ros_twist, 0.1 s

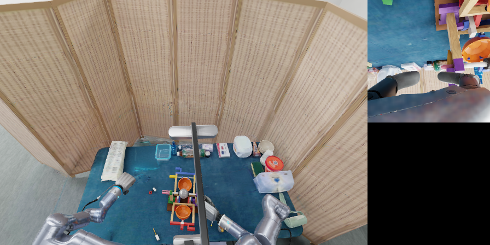R 319 -122 159, 72 -12 -68, 22 97 5, 25, tips -11 99 117, -23 128 134, -28 81 85, -45 83 78, -63 85 72. L 400 328 183, 0 0 -100, 91 -42 0, 25, tips -5 93 119, 14 120 146, 16 84 79, 34 90 74, 51 88 66. Camera -97 30 1247, 69 -3 -72, -4 -100 0

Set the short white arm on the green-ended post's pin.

right_twist: {linear: {x: -0.022, y: -0.058, z: -0.070}, angular: {x: 0.17, y: 0.70, z: -0.14}}
right_gripper: {position: 0.032}
right_thumb: {thumb_x: 0.000, thumb_y: 0.000, thumb_z: 0.000}
right_index: {index_x: 0.000, index_y: 0.000, index_z: 0.000}
right_middle: {middle_x: 0.000, middle_y: 0.000, middle_z: 0.000}
right_ring: {ring_x: 0.000, ring_y: 0.000, ring_z: 0.000}
right_little: {little_x: 0.000, little_y: 0.000, little_z: 0.000}
left_twist: {linear: {x: 0.000, y: 0.000, z: 0.000}, angular: {x: 0.00, y: 0.00, z: 0.00}}
left_gripper: {position: 0.029}
left_thumb: {thumb_x: 0.000, thumb_y: 0.000, thumb_z: 0.000}
left_index: {index_x: 0.000, index_y: 0.000, index_z: 0.000}
left_middle: {middle_x: 0.000, middle_y: 0.000, middle_z: 0.000}
left_ring: {ring_x: 0.000, ring_y: 0.000, ring_z: 0.000}
left_little: {little_x: 0.000, little_y: 0.000, little_z: 0.000}
